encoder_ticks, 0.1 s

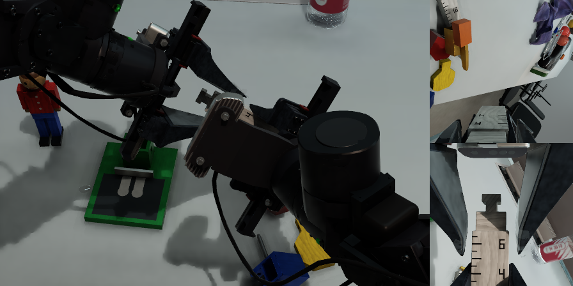R joints 41 92 41 33 12 -49, 378 -38 156, 84 44 -32, 51 -44 74, 26. L joints -26 109 83 -23 40 -76, 390 -8 166, 15 -81 -57, 52 -43 74, 41. Camera -31 -29 623, 63 5 -77, 7 -100 0
2513,3090,2518,2426,2188,1490,26,1753,3285,2995,1785,2508,1182,41

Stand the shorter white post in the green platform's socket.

2513,3090,2518,2426,2188,1490,0,1753,3285,2995,1785,2508,1182,0
